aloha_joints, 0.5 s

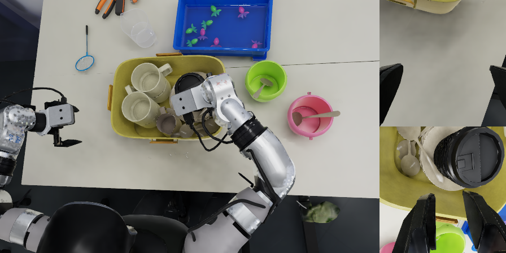R joints -83 -59 58 4 6 21 77, 334 -114 196, 14 27 -95, 92 33 22, 31. L joints -77 93 -69 2 -33 18 -75, 267 246 194, 5 -34 -94, -98 -20 2, 83. Camera 149 -200 874, 16 18 -97, 1 -98 -18
[-1.348, 1.624, -1.201, 0.039, -0.580, 0.314, -1.313, 1.00, -1.454, -1.033, 1.005, 0.073, 0.096, 0.363, 1.350, 0.38]

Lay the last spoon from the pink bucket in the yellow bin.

[-1.348, 1.624, -1.201, 0.039, -0.580, 0.314, -1.313, 1.00, -1.458, -1.120, 1.077, 0.284, 0.096, 0.254, 1.321, 0.39]
